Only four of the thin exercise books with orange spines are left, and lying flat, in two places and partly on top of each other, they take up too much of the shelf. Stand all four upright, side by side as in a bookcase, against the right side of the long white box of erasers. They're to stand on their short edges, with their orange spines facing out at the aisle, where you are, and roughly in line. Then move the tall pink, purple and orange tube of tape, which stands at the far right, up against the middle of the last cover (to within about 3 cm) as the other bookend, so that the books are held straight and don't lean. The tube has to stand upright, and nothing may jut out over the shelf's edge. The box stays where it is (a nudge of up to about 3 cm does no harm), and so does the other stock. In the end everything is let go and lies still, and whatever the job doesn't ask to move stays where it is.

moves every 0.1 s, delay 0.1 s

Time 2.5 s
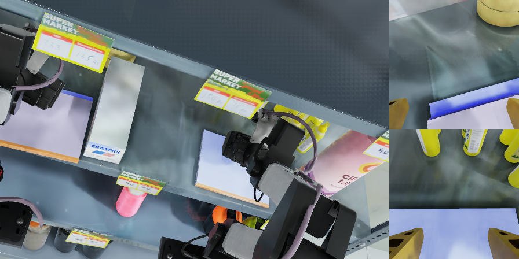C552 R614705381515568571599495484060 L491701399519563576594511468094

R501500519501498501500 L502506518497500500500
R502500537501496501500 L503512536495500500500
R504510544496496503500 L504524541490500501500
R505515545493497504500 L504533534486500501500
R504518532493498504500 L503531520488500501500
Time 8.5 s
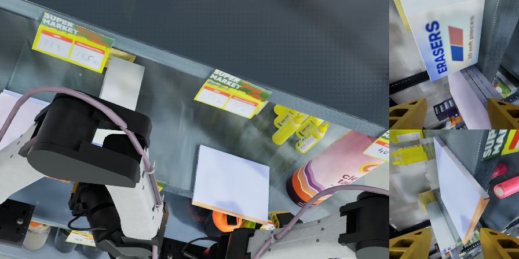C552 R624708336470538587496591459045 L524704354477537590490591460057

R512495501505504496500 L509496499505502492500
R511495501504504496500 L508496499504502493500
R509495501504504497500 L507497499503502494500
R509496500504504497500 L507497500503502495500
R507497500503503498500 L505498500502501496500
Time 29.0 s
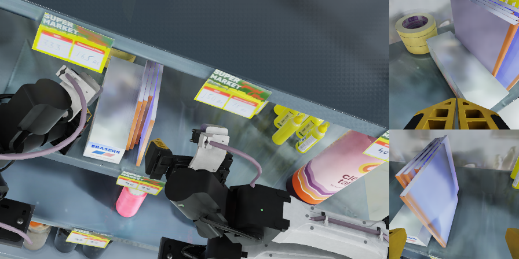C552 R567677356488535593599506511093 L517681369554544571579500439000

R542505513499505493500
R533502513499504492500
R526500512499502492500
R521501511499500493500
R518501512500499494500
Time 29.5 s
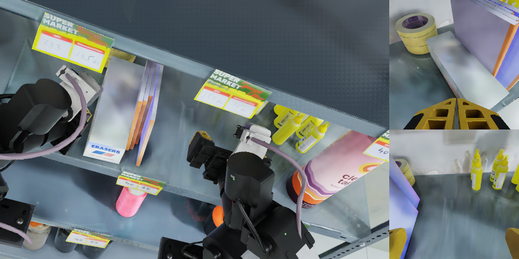C552 R588676362509534594599505488093 L517681369554544571579500439000

R517501512501498495500
R517501512501497496500
R518500510502497496500
R518499509503496497500
R520500507504496497500
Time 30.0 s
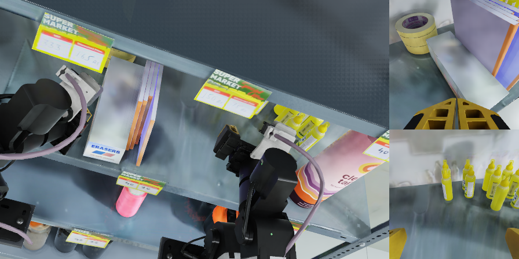C552 R604675366526528592596501473093 L517681369554544571579500439000

R522501505504496497500
R522503502504495497500
R522505500503495498500
R523505495504494498500
R524505491504494499500
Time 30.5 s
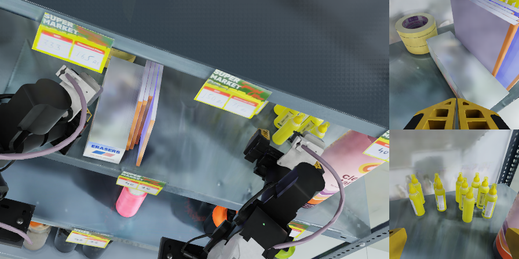C552 R622673364539518590592498460093 L517681369554544571579500439000

R526505485505494499500
R525504482506493499500
R523503482505492499500
R521502484505491500500
R520503488504491501500
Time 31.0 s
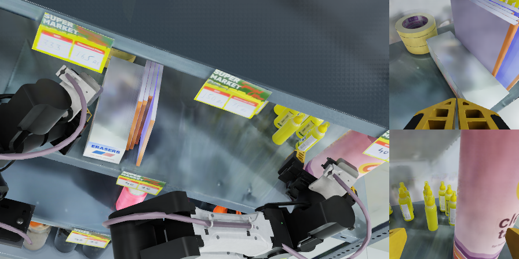C552 R641672354549507587587495452093 L517681369554544571579500439000

R522505491504491502500
R524507493504492502500
R527507493503494501500
R518502497503495502500
R508497500502496502500
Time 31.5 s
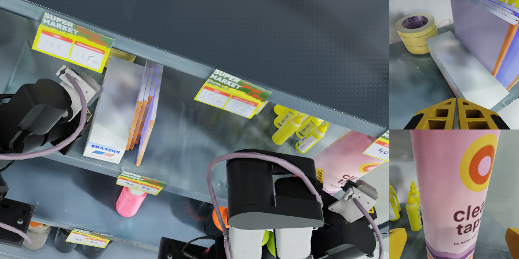C552 R653676349546504589589496454093 L517681369554544571579500439000

R502493501502496500500
R502492501501497500500
R503493501
R503492500
R502492500
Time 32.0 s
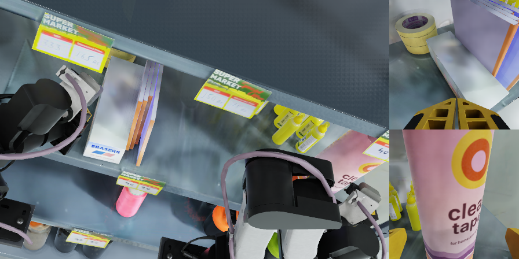C552 R654676349544503590590498456093 L517681369554544571579500439000

R501496500
hold
hold
hold
hold
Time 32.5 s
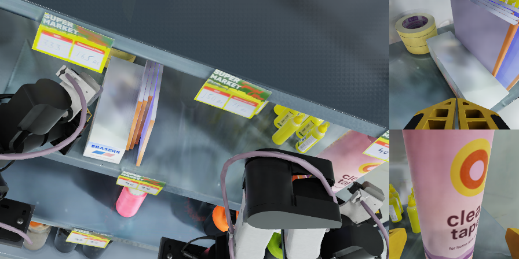C552 R654675349542503591591498458093 L517681369554544571579500439000

hold
R503500509500496500500
R505500518500492501500
R508501526500488503500
R507502530500486503500
R505502527500488502500
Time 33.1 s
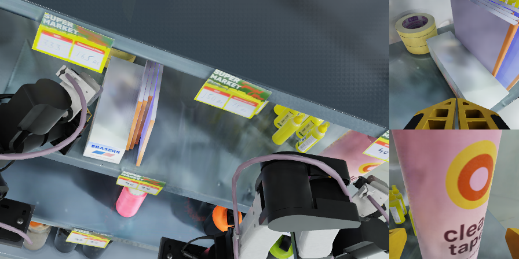C552 R657674354535503594594499465093 L517681369554544571579500439000

R502503524500490502500
R500502518500493501500
R500502514500494501500
R500503508500497500500
R500503505
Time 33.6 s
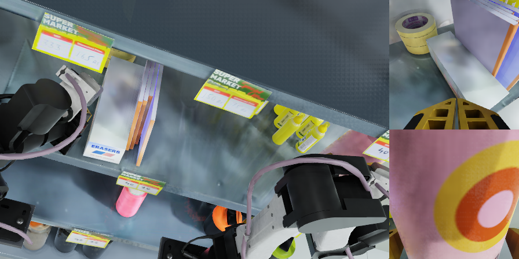C552 R659674362523504597597501477093 L517681369554544571579500439000

R500503504
R500503504
R500503504500499501460
R500503503500500501460
R501504502499500501460
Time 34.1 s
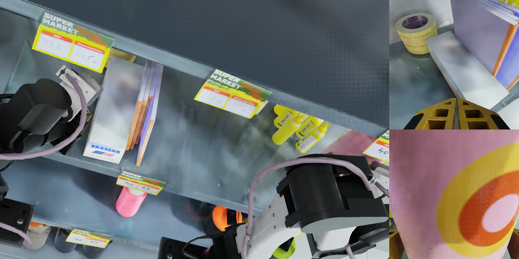C552 R658674362523503597597500477090 L517681369554544571579500439000

R500503502499500501460
R500503502499500501460
R499497502
R499490501
R498484500
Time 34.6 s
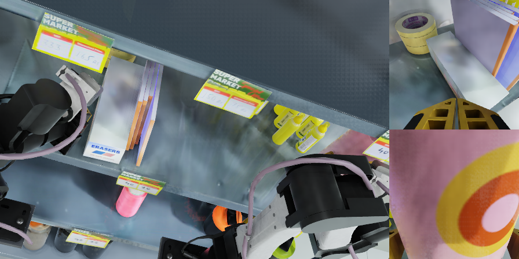C552 R659674363522504597597502478091 L517681369554544571579500439000

R498479499
R498480500501499497490
R499481500502499495490
R499481500502499494490
R499481500502499494490
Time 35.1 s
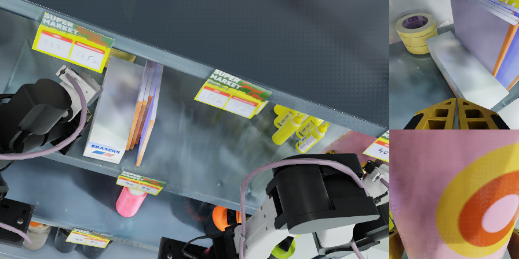C552 R659673362524507597597506476091 L517681369554544571579500439000

R499481500502499494490
R499481500502498494490
R499483500502498494490
R500486500501498495490
R499491500501498496490
R499494500501499497490
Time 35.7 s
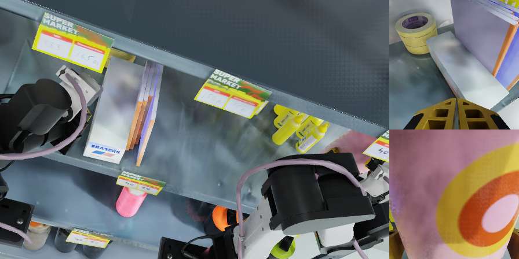C552 R659670363524505597597503476091 L517681369554544571579500439000

hold
hold
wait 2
R487502507500496500490
R474503514500492500490
R463504519500489500490
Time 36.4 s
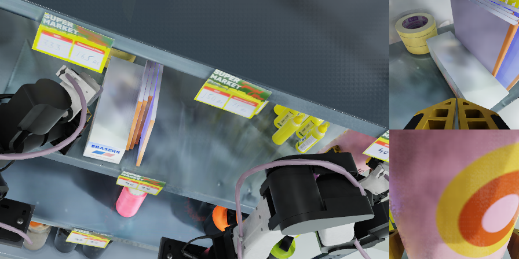C552 R658668364521504598598501479091 L517681369554544571579500439000

R456508520500488502490
R455512519500488504490
R457513517500489504490
R458512516500489504490
R457512515499489505490
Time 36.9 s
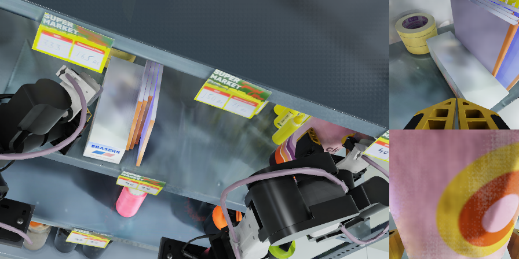C552 R642667373503501600600498497091 L517681369554544571579500439000

R459512515499490505490
R459512513498491504490
R460512512498491505490
R462512511498492504490
R462513511498493505490
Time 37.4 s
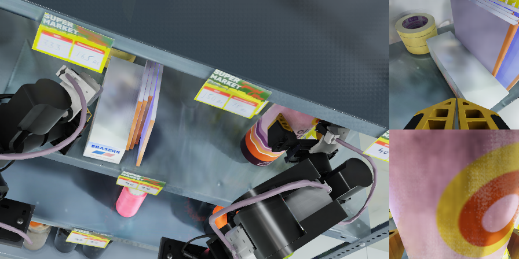C552 R621666381479500598598498521091 L517681369554544571579500439000

R462512510498493504490
R464511509498494504490
R464511508498494503490
R464511507497494503490
R465510507497495503490
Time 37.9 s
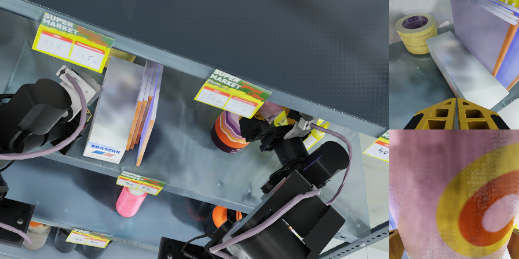C552 R603666385462499592592498538090 L517681369554544571579500439000

R465511506497495503490
R464514505496495503490
R466516505495496503490
R466517503494496503490
R466520503493496502490
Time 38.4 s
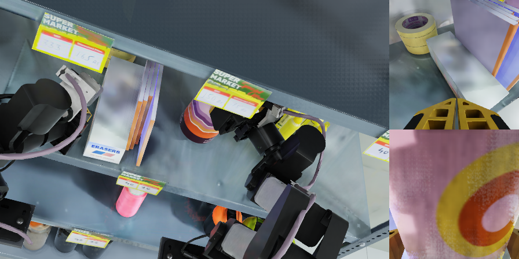C552 R586666387447498585585498553090 L517681369554544571579500439000

R468522502493497502490
R473523503494501502490
R477526505495505502490
R485524506494507503490
R492522506493508503490
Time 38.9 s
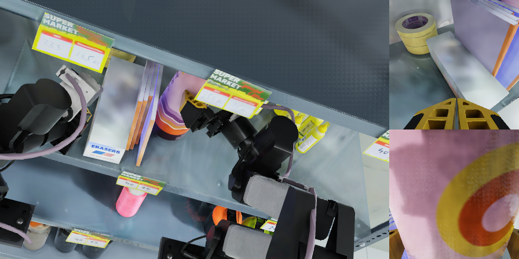C552 R571668388439498579579499561091 L517681369554544571579500439000

R494521504493507503490
R490520502493505503490
R488520501493503504490
R486521499492502504490
R489522497491501504490
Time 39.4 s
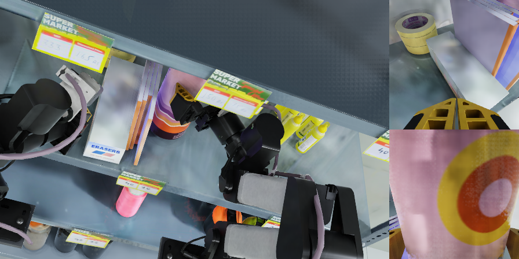C552 R567668391444496583583498556090 L517681369554544571579500439000

R492522495490500504490
R494526494491498503490
R494529493491498503490
R494532493490498503490
R494529492490498502490
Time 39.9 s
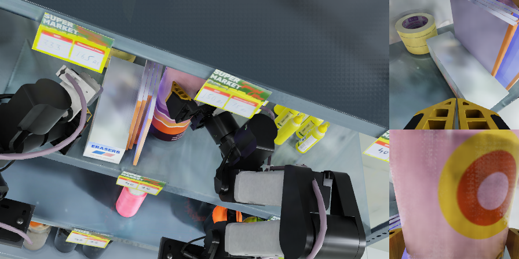C552 R566670392446496584584499554090 L517681369554544571579500439000

R497524492491498501490
R500520492492498499490
R502519492493498498506
R503518492493499497500
R504518493494499496514
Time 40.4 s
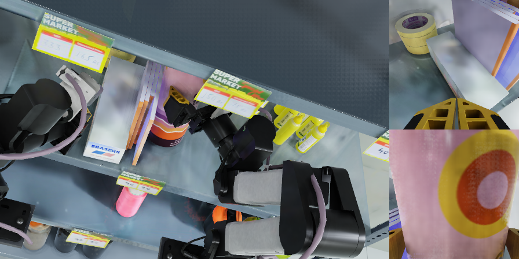C552 R566673391444498583583501556090 L517681369554544571579500439000

R504517494494500496500
R503518495495500497500
R503519497494501497500
R502521497494501497500
R502520497494501497500
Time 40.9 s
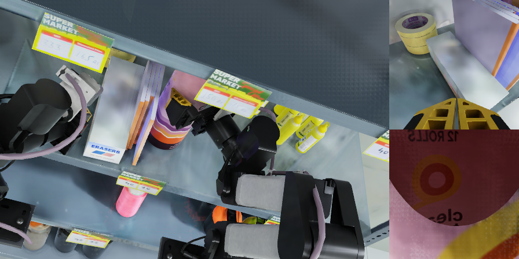C552 R567672390444499583583499556093 L517681369554544571579500439000

R502521497494501498500
R501520497494501498500
R501518497494500499500
R501515497495501499500
R501511498496501500500
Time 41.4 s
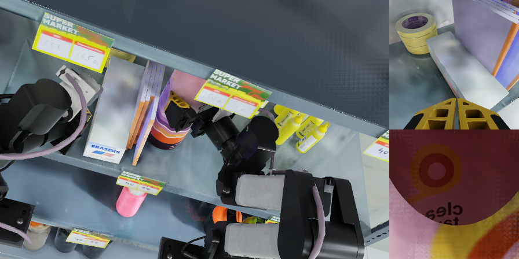C552 R567675389443502582582499557093 L517681369554544571579500439000

R501507499
R501505500
hold
hold
R501498501
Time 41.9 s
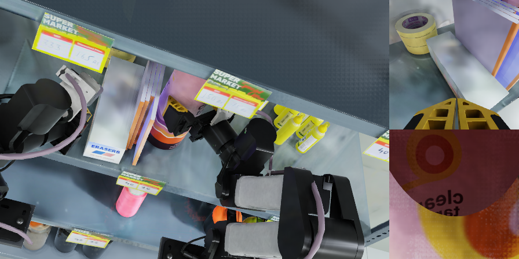C552 R567678389444505583583501556093 L517681369554544571579500439000

R501498501
R501498501
R501498500
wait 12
R503497496502501500500 L518509495503505502500
R506495492503502500500 L535519490507510505500
R509487487507503500500 L541535482509512511500
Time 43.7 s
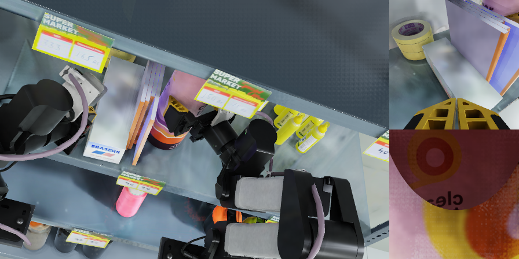C552 R568676388445503584584500555093 L525678366563537568573500432000

R510482484510504499500 L533548480510509516500
R509488486504501499500 L526541481513506516500
R507497489496499499500 L521536484514504515500
R505500490492497499500 L519531490514502514500
R502493489493494499500 L518527494514501514500
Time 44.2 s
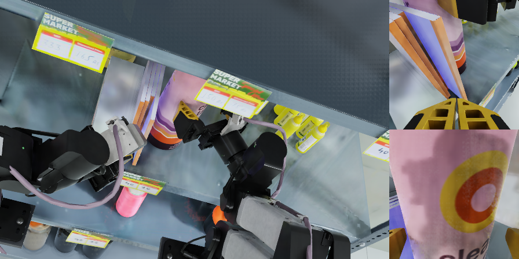C552 R573674383450503586586499550093 L542689356571535561560516421000

R507498487494491495500 L519525502514500514500
R512506484495487492500 L522521508514500513500
R509515485497483490500 L515511516511499509500
R503518486499480489500 L507504522507498506500
R498524493500478489500 L501500526504498503500
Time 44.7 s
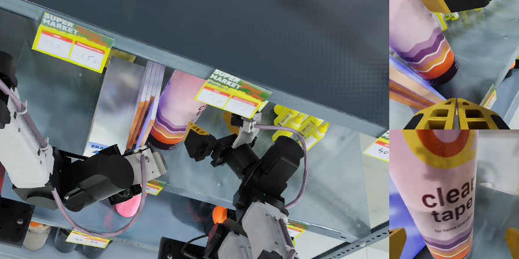C552 R580684377447522582585508552093 L552697357569535564554534423000

R498528498503478488500 L503500524502500503500
R496532503504481489482 L505502522501502503500
R495534504506484490482 L506501521501503502500
R495535506506488491470 L505502521
R495539505503490493479 L504502521
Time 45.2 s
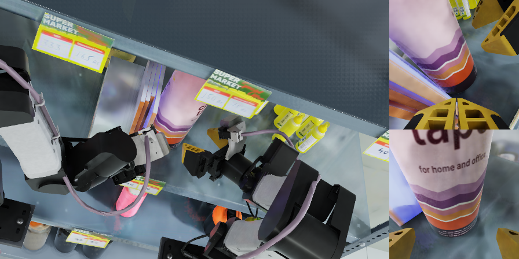C552 R581702376437535569575505566070 L552696368567534566556537425000

R493528500500492497490 L503502520
R494515498500494498500 L502502519
R496501500503496499500 L501501519
R496499501503496499500 L501501520
R496500499501496500500 L501500515
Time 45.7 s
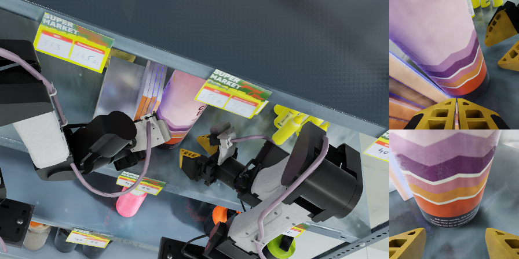C552 R580710377435537566572501570055 L553697375568535564553537424000

R496500499501496500500 L500501509
R497499500501497501500 L500500506
R497497502 L499500506
R498496502 L494492490
R499496502 L488483473
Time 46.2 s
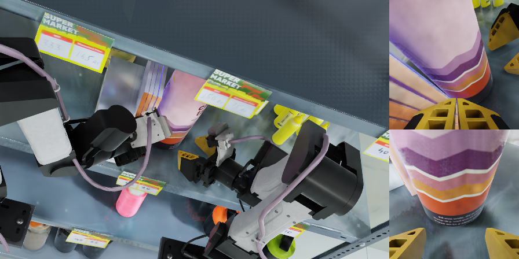C552 R579711376434538565570502571055 L553697376568536564552537423000

R500497502 L484476469501497498540
L482477472501496496540
L479489478499494499540
L479494479499494500540
L483497488499494499540
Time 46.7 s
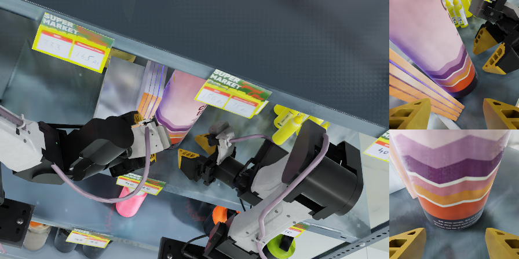C552 R579710377433536564569501572055 L550687364570534563550539423059

L487501497499494499525
L490508501499495501510
L492510500499497502500
L493509499498498502500
L494510499
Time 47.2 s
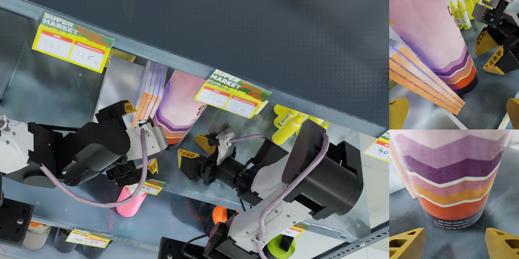C552 R579710377433536564569501572055 L548685363568533565554538425094

L495508499
L496506499
L498503499
L499501500
hold
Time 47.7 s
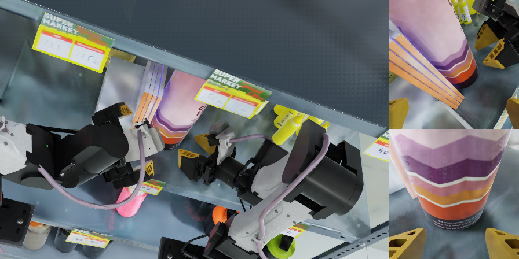C552 R579710377433536564569501572055 L546687362567535566554537425094

hold
R497500502
R493500505
R489502505
R489506504496502501500
R493507504494503501500
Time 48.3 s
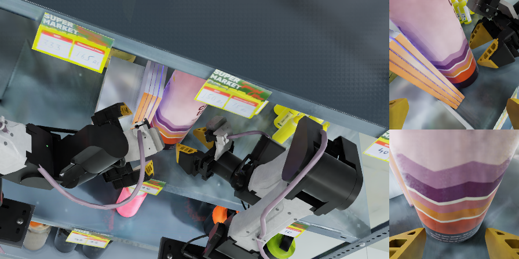C552 R577708380432534565568496574055 L546687362567535566554537425094

R497509503493503501500
R500507505495503500500
R501506508497503499500
R502504508498503498500
R500503506498503498500
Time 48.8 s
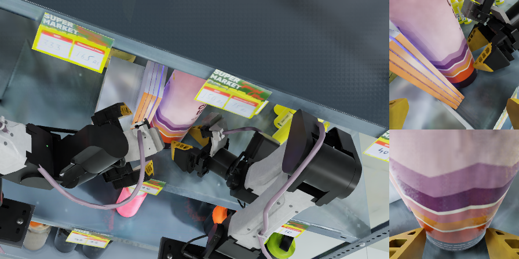C552 R575709381431535563568501574055 L546687362567535566554537425094

R498502505499503498500
R496503504499503498500
R494503502498502499500
R496504499497502500500
R496504497497501500500
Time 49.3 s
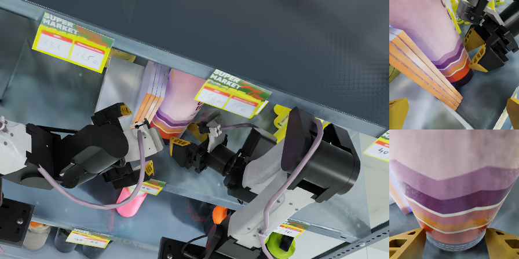C552 R574709384433535565569499572055 L546687362567535566554537425094

R497504496
R497504496
R497504496
R497504496
R497504496
R497504496
R500502496499500500500
R504500496
R508495492500499500513
R511487489501498500514
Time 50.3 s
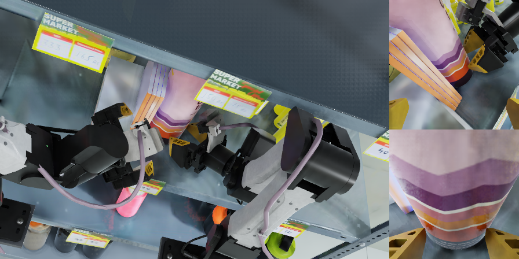C552 R574710383433537564570503572058 L546687362567535565554537425094

R514478491506497498520
R514474493508496497513
R514475494509495496519
R513475494510495496513
R509480498511495496506
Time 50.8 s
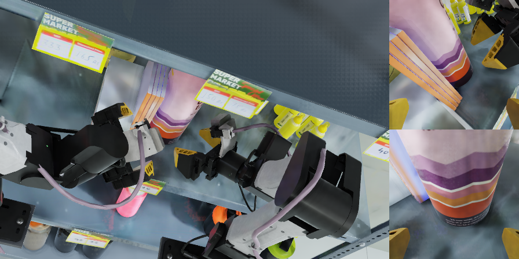C552 R579706377431540561569510571090 L546687362567535565554537425094

R505485501511496496500
R503490502508497497500
R502493501506498498500
R503493501505499499500
R503493502505499499500
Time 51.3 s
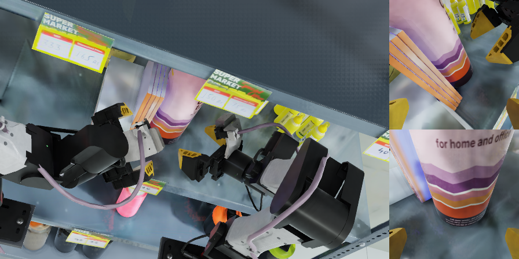C552 R580703376430538561567504574093 L546687362567535565554537425094

R502494501503499499500
R500496501
hold
hold
hold
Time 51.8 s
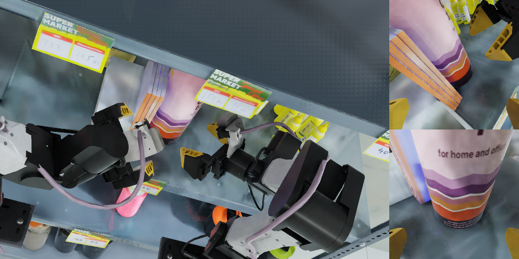C552 R580701377430537561566501575093 L546687362567535565554537425094

hold
hold
hold
hold
hold
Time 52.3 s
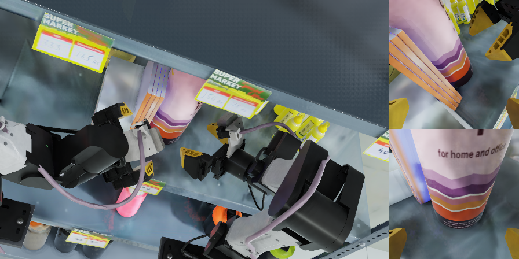C552 R580701377430537561566501575093 L546687362567535565554537425094

hold
hold
hold
hold
hold
